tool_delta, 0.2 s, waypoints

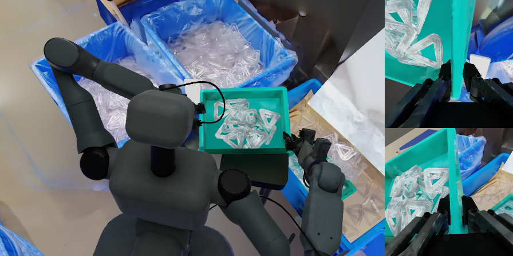R 356 1138 707, -18 50 85, 96 29 3, 17. L 43 1150 816, 40 80 44, -91 40 10, 17. Camera 1720, 0 84 54, 100 0 0

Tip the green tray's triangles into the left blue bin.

R517483527503501497483 L478522497499499500483
